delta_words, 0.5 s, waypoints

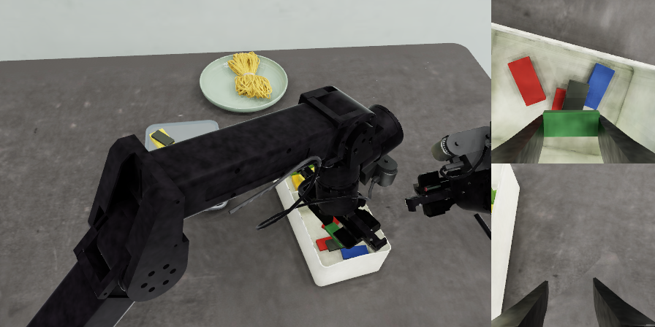R 286 509 394, -19 73 65, 96 0 27, 36. L 142 559 342, 17 98 0, 50 -9 -86, 42. Camera 609, 0 76 65, 100 0 0

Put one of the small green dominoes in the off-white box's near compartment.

R right 0 open 1 L right 3 down 11 away 3 tipaway 1 close 42
